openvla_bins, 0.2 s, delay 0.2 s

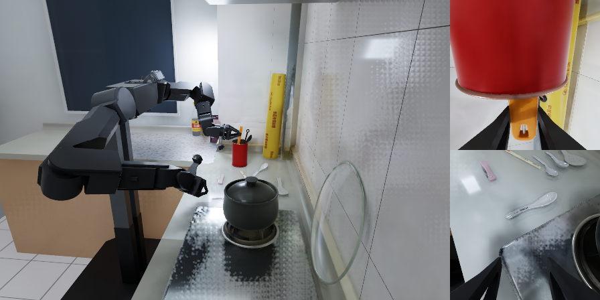R -93 149 1041, 44 40 80, 82 19 -54, 49. L 76 -91 1509, 99 11 13, -8 -34 94, 28. Camera 614, 0 -94 -34

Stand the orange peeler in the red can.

128 128 128 128 128 128 128 127 131 130 127 127 129 0
